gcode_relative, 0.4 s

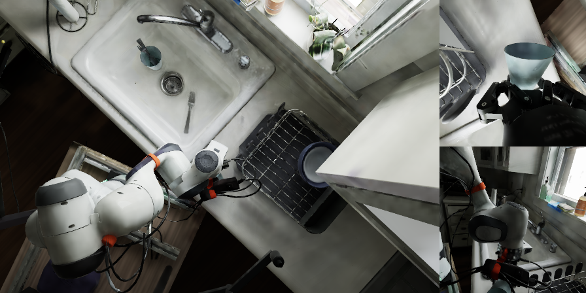R 220 -278 237, -11 -6 -99, -68 73 3, 70. Camera 274 -294 1629, 3 2 -100, 42 -91 0

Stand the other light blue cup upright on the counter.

G91 G1 X-4.2 Y15.0 Z10.2 A-17.2 B17.8 C-3.0 S29.6
